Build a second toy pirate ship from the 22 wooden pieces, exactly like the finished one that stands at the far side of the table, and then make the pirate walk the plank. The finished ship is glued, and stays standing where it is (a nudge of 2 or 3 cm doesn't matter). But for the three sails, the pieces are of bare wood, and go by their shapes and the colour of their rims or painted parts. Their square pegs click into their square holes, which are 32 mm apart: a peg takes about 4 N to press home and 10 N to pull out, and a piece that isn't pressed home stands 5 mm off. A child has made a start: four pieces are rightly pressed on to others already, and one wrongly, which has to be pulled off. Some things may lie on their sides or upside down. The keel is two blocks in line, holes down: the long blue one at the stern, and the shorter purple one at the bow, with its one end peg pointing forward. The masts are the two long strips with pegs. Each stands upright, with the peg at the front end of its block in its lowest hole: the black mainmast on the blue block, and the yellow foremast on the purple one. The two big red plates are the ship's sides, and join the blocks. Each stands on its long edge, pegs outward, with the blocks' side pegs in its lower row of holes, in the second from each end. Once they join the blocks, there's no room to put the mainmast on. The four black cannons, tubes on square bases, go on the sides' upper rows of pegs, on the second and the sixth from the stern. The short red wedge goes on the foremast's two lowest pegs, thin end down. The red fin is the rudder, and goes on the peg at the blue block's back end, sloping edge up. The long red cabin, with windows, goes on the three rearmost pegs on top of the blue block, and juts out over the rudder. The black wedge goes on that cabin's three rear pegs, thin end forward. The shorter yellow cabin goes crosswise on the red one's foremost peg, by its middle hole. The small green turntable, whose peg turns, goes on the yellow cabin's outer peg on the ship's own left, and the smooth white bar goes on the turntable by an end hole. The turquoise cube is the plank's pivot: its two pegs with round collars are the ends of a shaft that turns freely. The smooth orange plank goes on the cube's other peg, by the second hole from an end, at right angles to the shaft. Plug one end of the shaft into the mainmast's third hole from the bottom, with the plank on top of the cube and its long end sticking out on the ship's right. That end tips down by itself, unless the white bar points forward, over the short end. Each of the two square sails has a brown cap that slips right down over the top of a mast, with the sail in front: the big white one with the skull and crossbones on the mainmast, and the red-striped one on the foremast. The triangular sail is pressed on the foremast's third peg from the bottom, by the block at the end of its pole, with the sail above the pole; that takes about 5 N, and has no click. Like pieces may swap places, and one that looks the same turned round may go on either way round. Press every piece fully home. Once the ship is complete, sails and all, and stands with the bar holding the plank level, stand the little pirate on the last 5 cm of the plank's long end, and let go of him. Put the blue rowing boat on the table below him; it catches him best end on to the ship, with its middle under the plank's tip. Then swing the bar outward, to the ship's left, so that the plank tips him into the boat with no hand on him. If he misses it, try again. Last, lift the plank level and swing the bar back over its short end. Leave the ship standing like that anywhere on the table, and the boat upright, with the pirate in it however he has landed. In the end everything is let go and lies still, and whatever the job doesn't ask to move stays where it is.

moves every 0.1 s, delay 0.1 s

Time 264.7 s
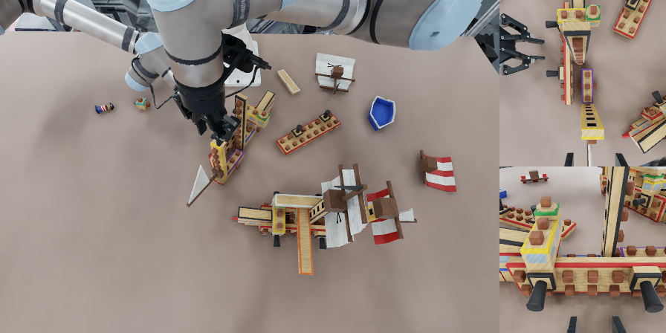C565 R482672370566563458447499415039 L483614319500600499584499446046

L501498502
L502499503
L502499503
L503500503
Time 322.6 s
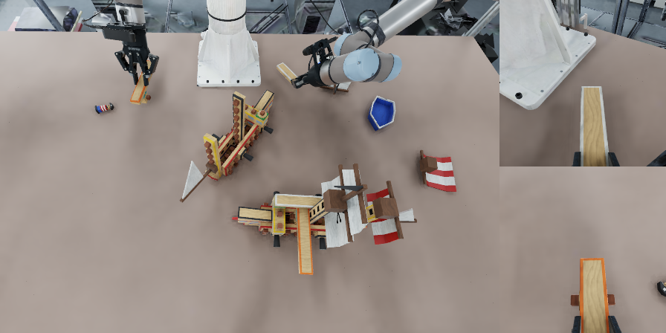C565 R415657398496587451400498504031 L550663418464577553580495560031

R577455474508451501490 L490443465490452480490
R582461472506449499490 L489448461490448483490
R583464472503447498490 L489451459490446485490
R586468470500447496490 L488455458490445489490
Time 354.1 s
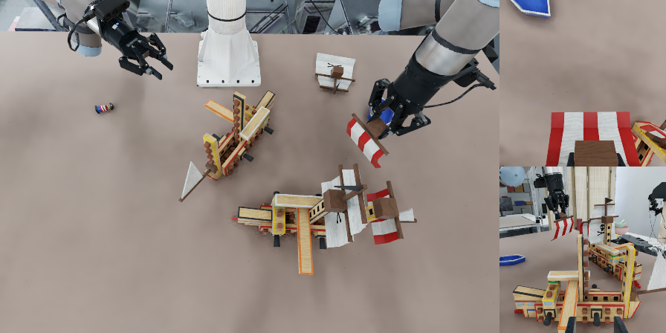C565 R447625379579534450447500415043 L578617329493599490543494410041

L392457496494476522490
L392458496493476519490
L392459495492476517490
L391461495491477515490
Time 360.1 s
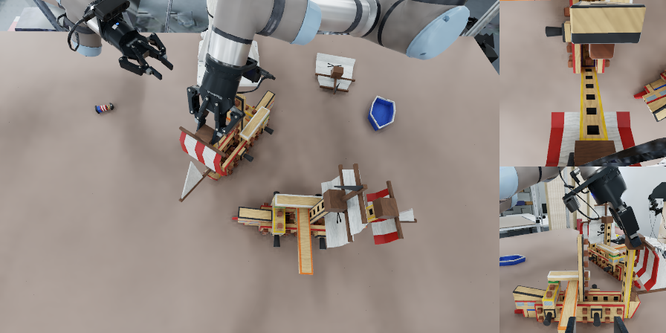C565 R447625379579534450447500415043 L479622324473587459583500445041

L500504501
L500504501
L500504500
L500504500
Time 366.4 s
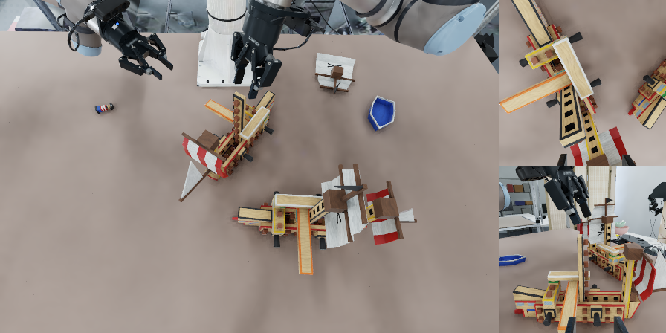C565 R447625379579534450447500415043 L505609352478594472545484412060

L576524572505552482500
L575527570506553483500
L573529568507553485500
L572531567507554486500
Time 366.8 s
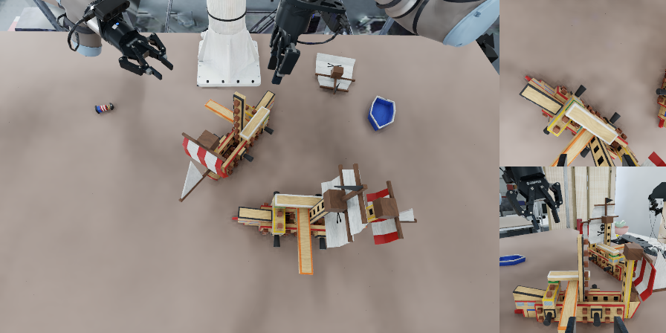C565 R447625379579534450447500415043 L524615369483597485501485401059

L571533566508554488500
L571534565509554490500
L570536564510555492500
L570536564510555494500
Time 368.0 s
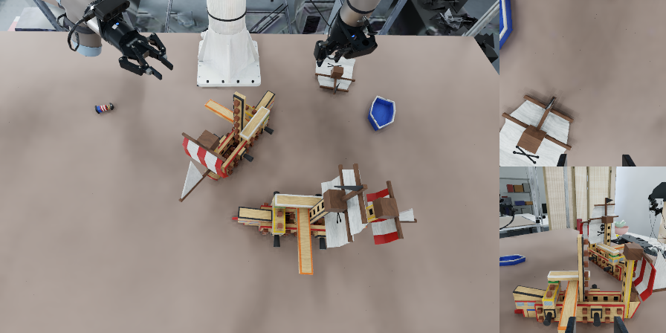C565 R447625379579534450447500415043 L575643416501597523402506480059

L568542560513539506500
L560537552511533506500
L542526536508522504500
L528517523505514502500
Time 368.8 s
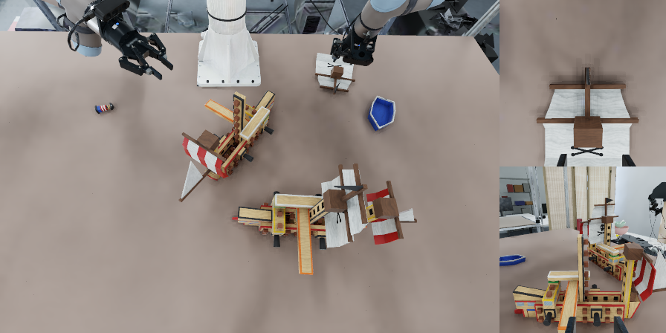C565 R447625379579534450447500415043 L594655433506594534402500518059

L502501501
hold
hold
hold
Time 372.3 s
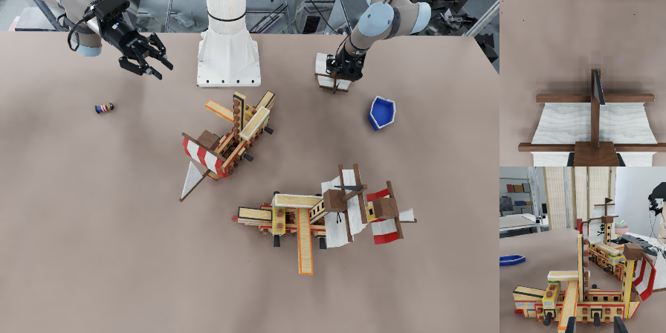C565 R447625379579534450447500415043 L596673437506594534402500518042

hold
hold
L501487501
L501473501
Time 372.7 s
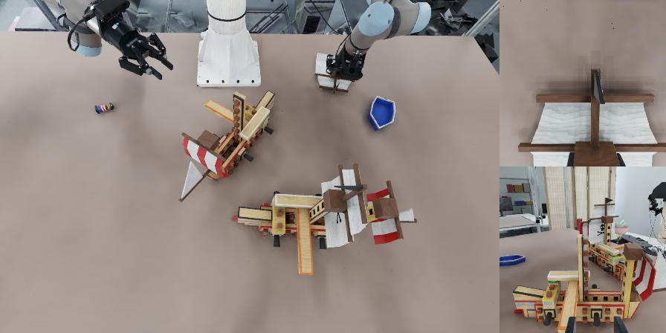C565 R447625379579534450447500415043 L596673436506594534402500518042

L500459501
L499450500499500501490
L486441488494501504490
L473434477489502507490
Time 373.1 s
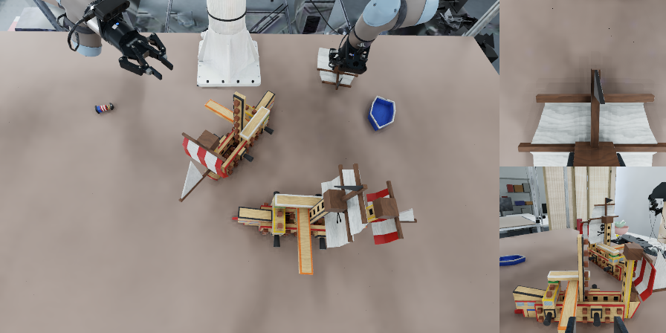C565 R447625379579534450447500415043 L596665436506594534402500518042

L458430463483504510490
L447429453479504513490
L440429446475505515490
L435430442472506516490
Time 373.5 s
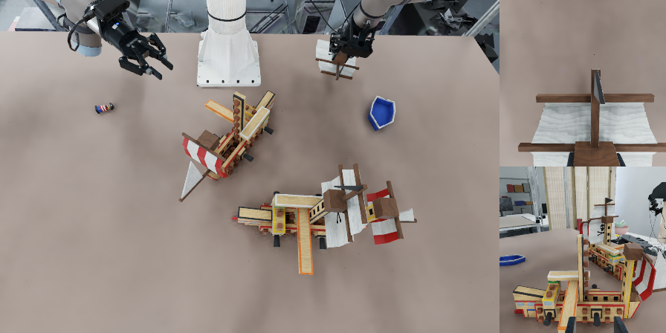C565 R447625379579534450447500415043 L587649429499598522402495521042

L432432440470506516490
L429433439468506517490
L428434438467506517490
L427434437466506517490
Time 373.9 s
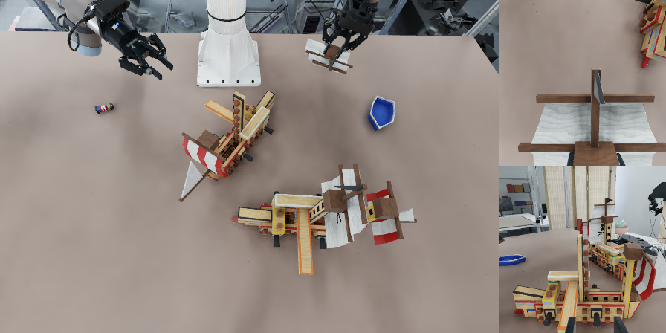C565 R447625379579534450447500415043 L569631412485599494405487529042

L426434436465507517490
L426435436464507517490
L426436436463506516490
L426437436463506516490
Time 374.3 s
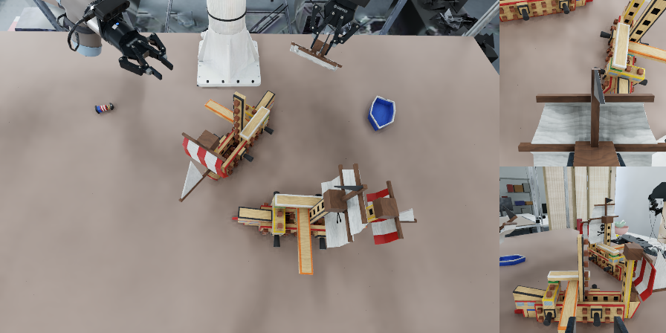C565 R447625379579534450447500415043 L553618399472591471409484538042

L425438435463505515490
L425440435463505514490
L425442435464504513490
L424444435464503513490
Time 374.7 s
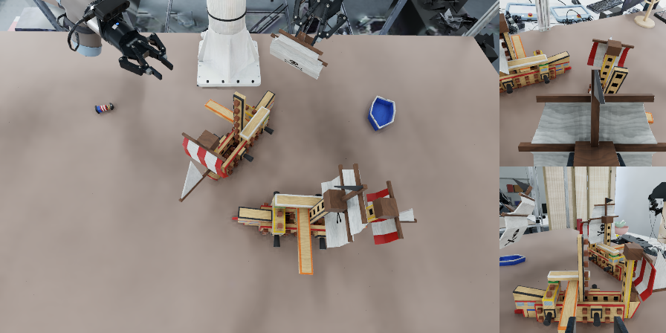C565 R447625379579534450447500415043 L535604383459574446413486547042

L423447433466503512490
L423449432466502512490
L421459431468502511490
L420468430469501510490
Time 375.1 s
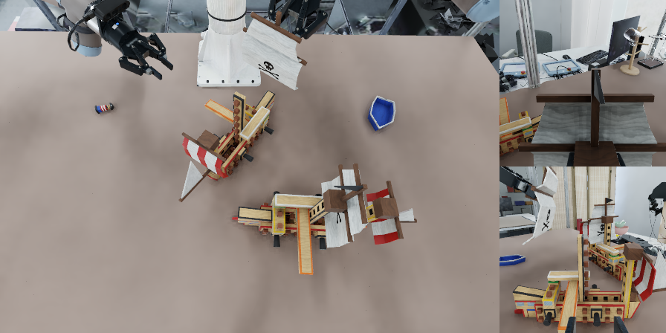C565 R447625379579534450447500415043 L514590365450548428416493554042

L434493442474501508490
L448515454478500507490
L467532470485500505490
L481543482491500503490
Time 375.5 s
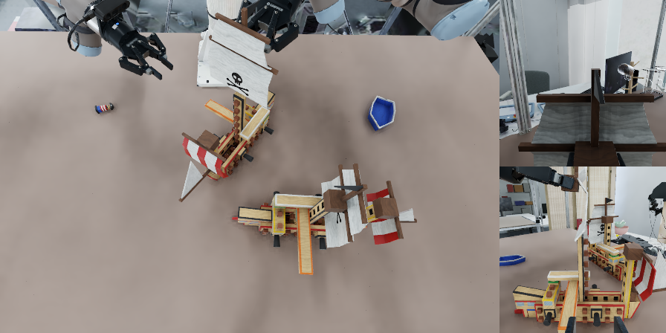C565 R447625379579534450447500415043 L499589352447530421417498555042

L490548491495500502490
L496550496
L498550499
L499549500
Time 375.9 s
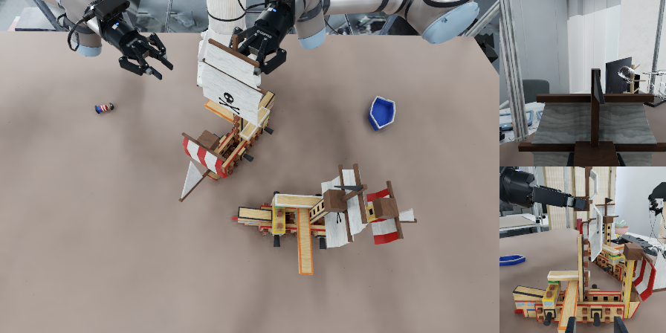C565 R447625379579534450447500415043 L496601349446524419417500555042

L499537501
L499525501
L499514501
L499507501
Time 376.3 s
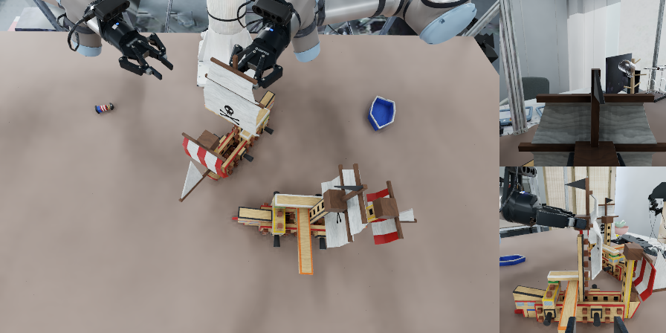C565 R447625379579534450447500415043 L496609349446524419417500555042

L500503501
hold
hold
hold
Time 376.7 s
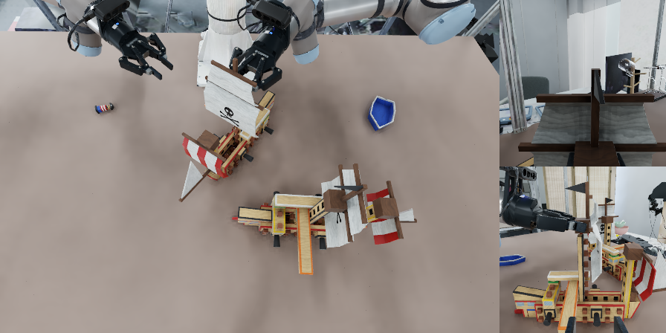C565 R447625379579534450447500415043 L496611349446524419417500555042

hold
L500500500
L500501500
L500502500
L500503500
L500504500
L500504500
L500504500
L500504500
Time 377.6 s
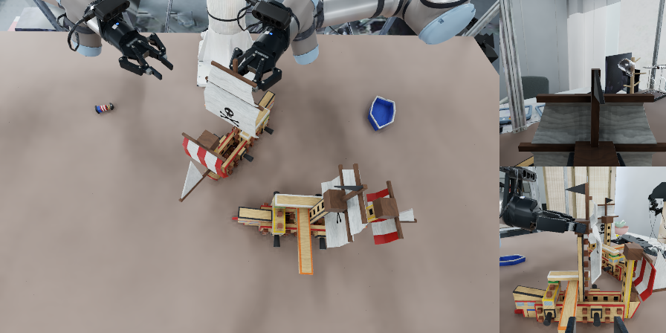C565 R447625379579534450447500415043 L496611349446524419417499555042

L500504500
L499503500
L499503500
L499503500
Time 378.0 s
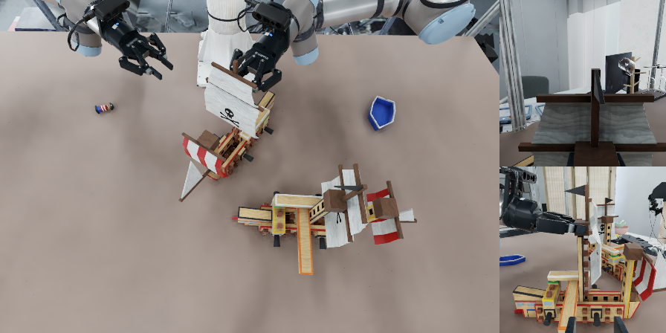C565 R447625379579534450447500415043 L496612349446524419417500555042

L499503500
L500503500
L500503500
L500503500
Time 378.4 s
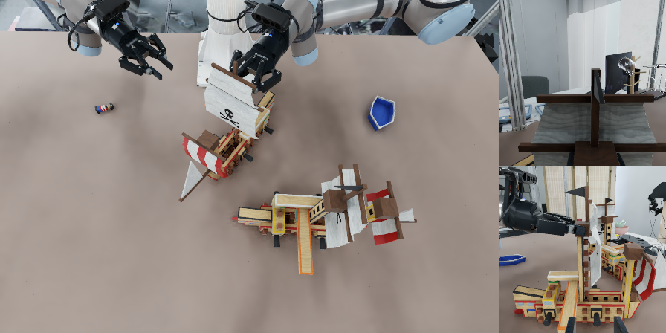C565 R447625379579534450447500415043 L496613349446524419417500555042

L500503499
L500503499
L499504499
L499504500
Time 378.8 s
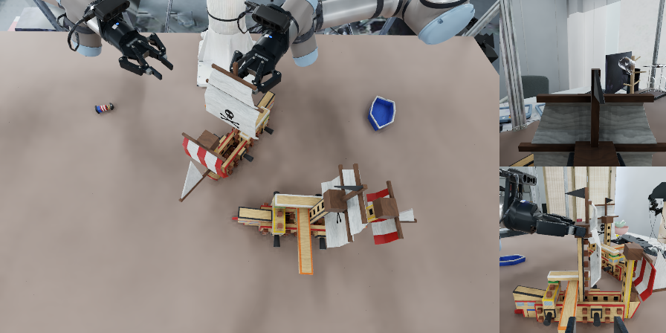C565 R447625379579534450447500415043 L496613349446524419417500555042

L499504500
L499504500
L500504500
L500504500
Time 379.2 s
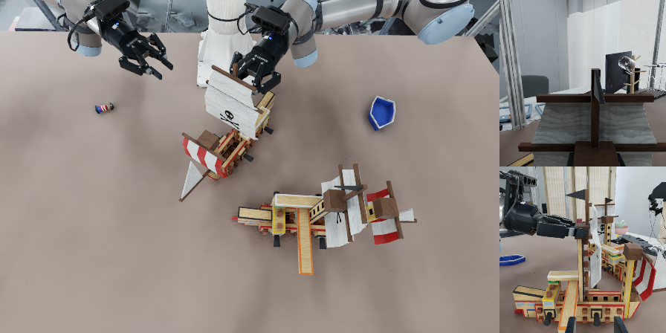C565 R447625379579534450447500415043 L496614349446524419417500555042

L500504500
L500504500
L499504500
L499503499
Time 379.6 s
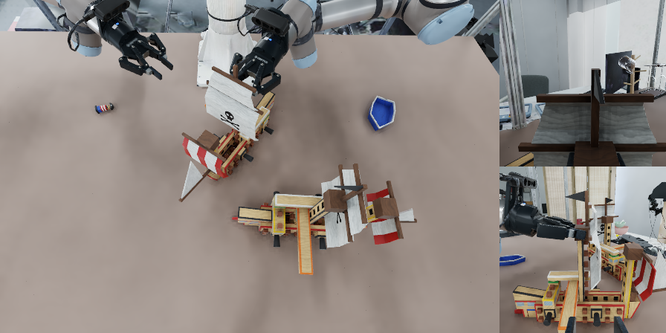C565 R447625379579534450447500415043 L496615349446524419417500555042

L499504499
L499504499
L500504500
L500504500
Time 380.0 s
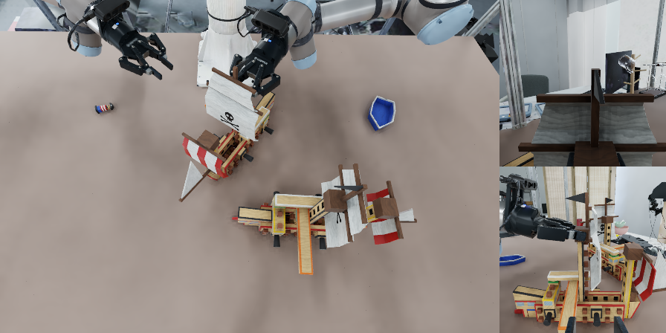C565 R447625379579534450447500415043 L496616349446524419417500555042

L500504500
L500503500
L499504500
L499504500
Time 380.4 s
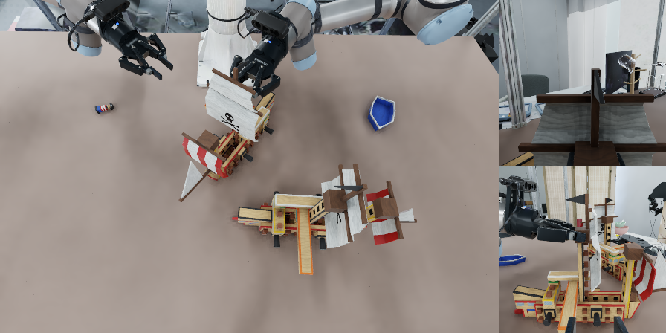C565 R447625379579534450447500415043 L496617349446524419417499555042

L499504500
L499504500
L500504500
L500504499
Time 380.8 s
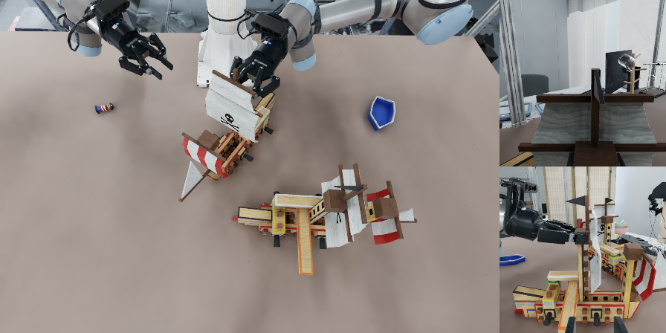C565 R447625379579534450447500415043 L496618349446524419417500555042

L500504499
L500504499
L499504500
L499504500
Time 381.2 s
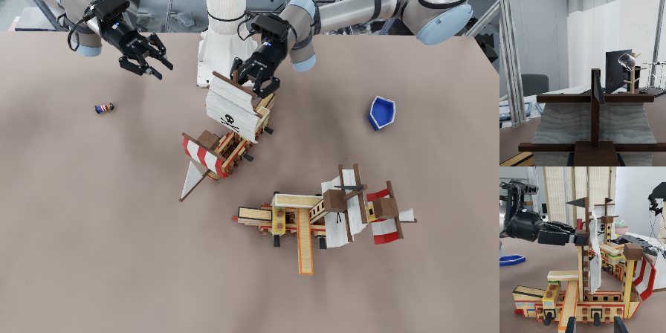C565 R447625379579534450447500415043 L496619349446524419417500555042

L499504500
L499504500
L500504500
L500504500
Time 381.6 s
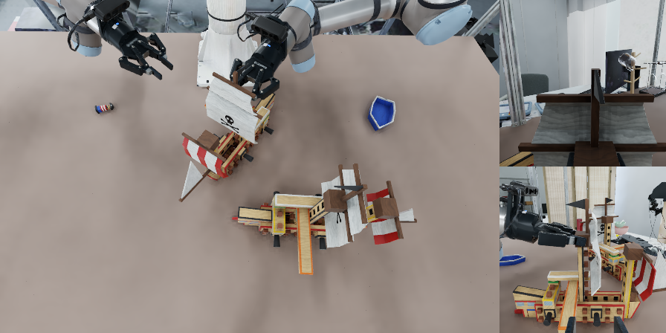C565 R447625379579534450447500415043 L496619349446524419417500555042

L500503499
L500502499
hold
hold
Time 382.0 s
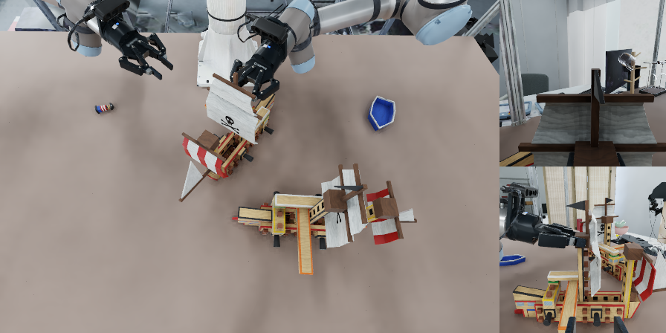C565 R447625379579534450447500415043 L496620349446523419417499555042

hold
R500500500500500500495 L499501500500500500518
R500500500500500500495 L500501500500500499518
R500500500500500500495 L500501500500500499518
L500501500500500499518
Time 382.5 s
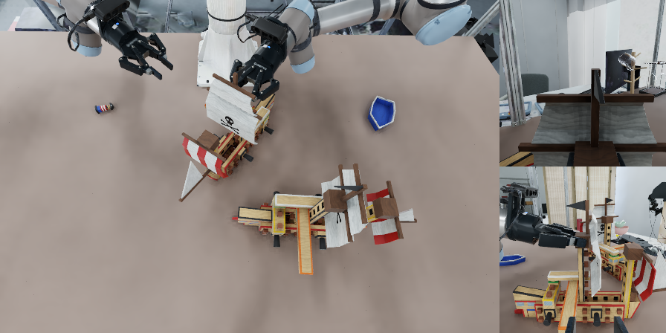C565 R447625379579534450447500415039 L496620349446523419417499555042

L500501500501500499518
hold
hold
hold
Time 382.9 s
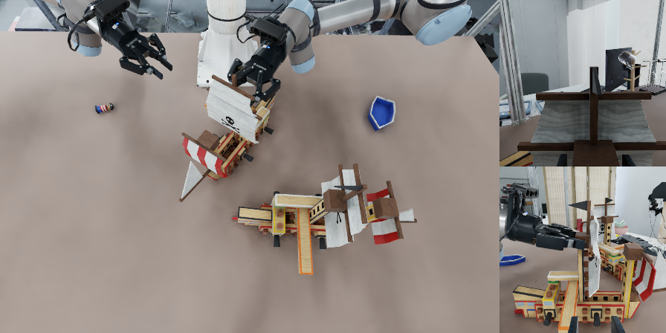C565 R447625379579534450447500415038 L496620349446524419417500555060

hold
hold
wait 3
R483509502500499509500 L507497512
R466517504499498518500 L515493523
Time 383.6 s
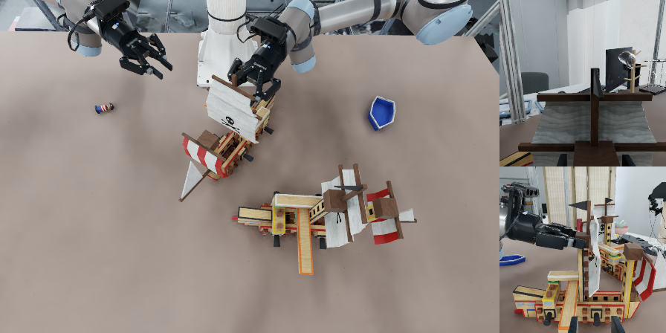C565 R447625379579534450447499415038 L496620349446525419417500555060

R447527506499495531500 L524490536
R433534508499492541500 L531489544
R427537510500489548500 L548497548503499497500
R423538509501486551500 L563505549506497495500
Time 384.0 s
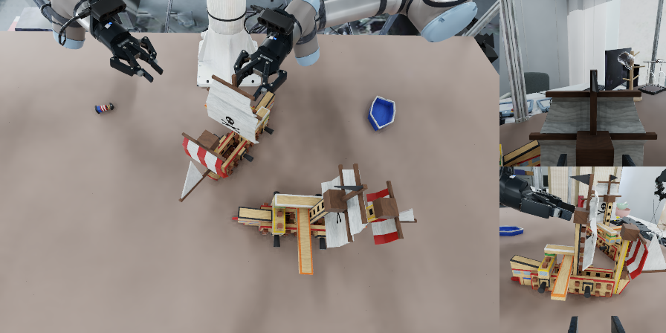C565 R436631380572550452451487414038 L501618356446525419417500555060

R423537510503484553500 L577515547509496493500
R423536510504482553500 L586522545512495491500
R423535510506480552500 L591527542513495490500
R423534510508479551500 L593531540514495489500
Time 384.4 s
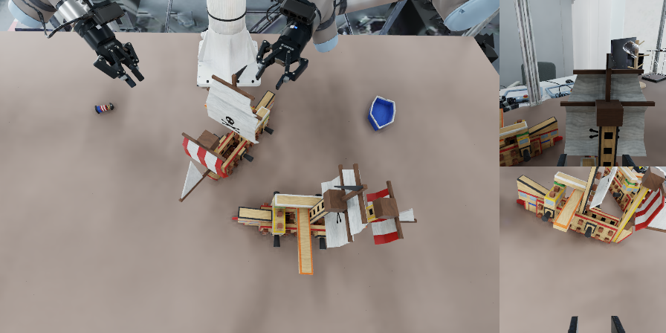C565 R417641382545581462476470408038 L521622369451534420415501552060

R422534510511478550500 L595533537515494488500
R421534510513477550500 L595535536515494487500
R419534511516477548500 L596536535515493487500
R418535511518476547500 L596536534515493487500
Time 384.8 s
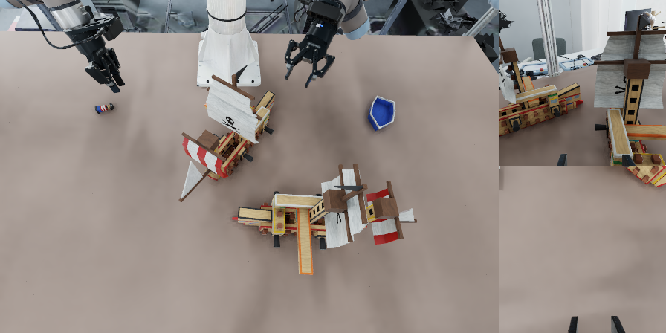C565 R398651385513596476506475403038 L544630378459549423412503548060

R424532511517479540500 L597537533515493486500
R431529510516482534500 L597538533515493486500
R450520507512488523500 L597539532514493486500
R468513505508492514500 L597539532514492487500
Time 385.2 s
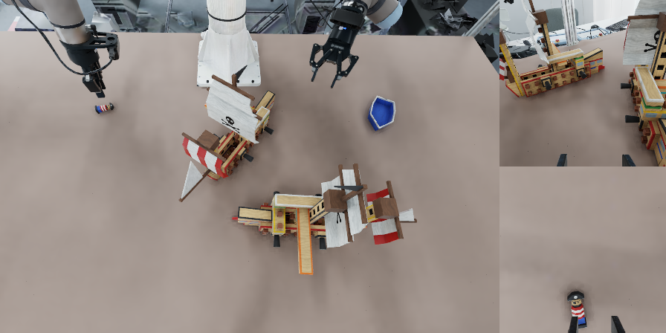C565 R380658387483598489528494404038 L567640386470562428410507544060

R482507503505496508500 L597540532513493487500
R491504501502498504500 L597540531513493488500
R496502500 L597540531511493489500
L598541530510494489500
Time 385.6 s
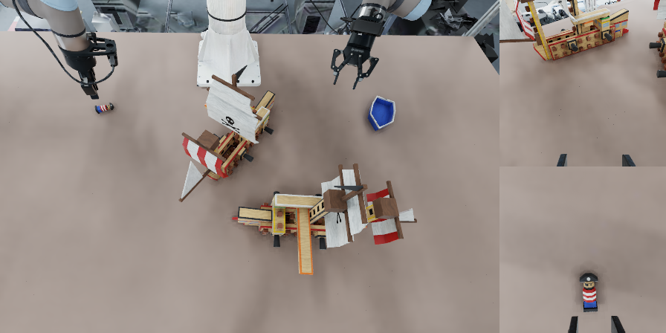C565 R376660388477597492532499405038 L590649393481573434409512539060

L597541530507496492500
L596540529505497495500
L584535525503499497500
L572530521
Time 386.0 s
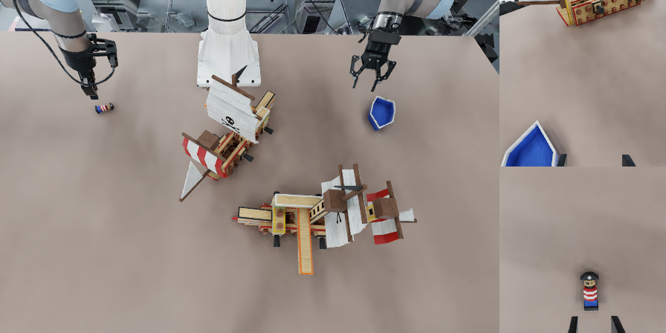C565 R375660388477597492532500405038 L610658400488577438408515537060

L550521514
L532513508
L518507504
L509503502
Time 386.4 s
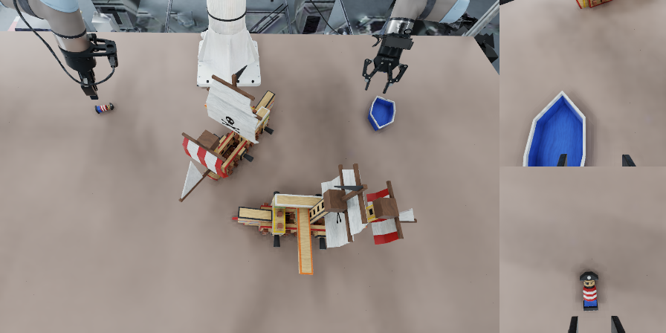C565 R375660388477597492532499405038 L625664404489578438408516537060

L505501501
L502501501
hold
hold
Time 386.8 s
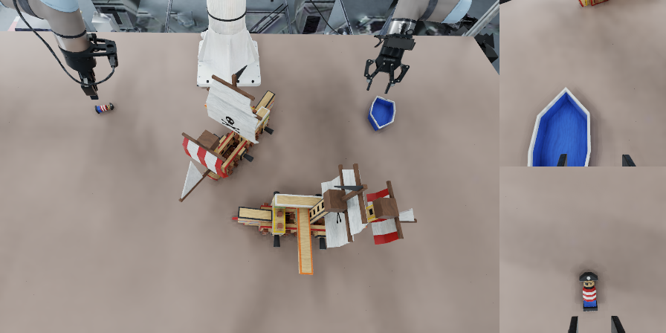C565 R376660387477597491532499405038 L626665404489578438408516537060

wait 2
R500514502501499500500
R500529503501497500500
R499539503501497500500
R499544502500496500500
R497542500
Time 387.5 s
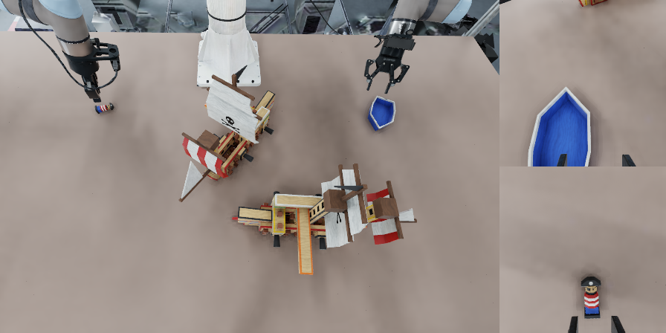C565 R375667388477597492534500406038 L626665404489578438408516537060

R496539499
R496531498
R496525498
R497517499
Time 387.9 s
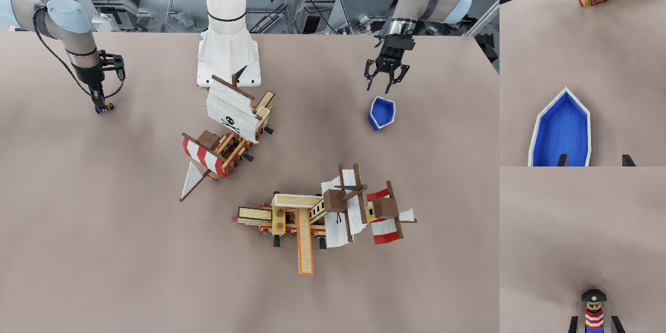C565 R374675388477597491535500406038 L626665404489578438408516537060

R499511499
R500506499
R500503499
hold
